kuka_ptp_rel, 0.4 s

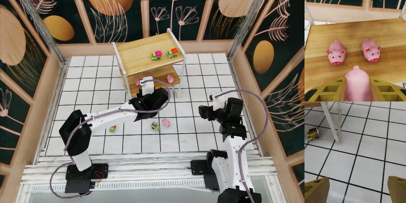R joints -11 39 32 -29 -22 -16, 257 -296 175, 80 21 -57, 25 -97 0, 65. L joints -58 101 77 -22 -55 -43, 344 2 212, 91 9 -41, 11 -99 4, 21. Camera -178 -9 967, 51 -2 -86, -3 -100 0

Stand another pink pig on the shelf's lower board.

R: GRIP(65.2)
L: PTP_REL {A1 2.95, A2 3.46, A3 1.01, A4 4.62, A5 1.75, A6 2.94}
L: GRIP(14.4)
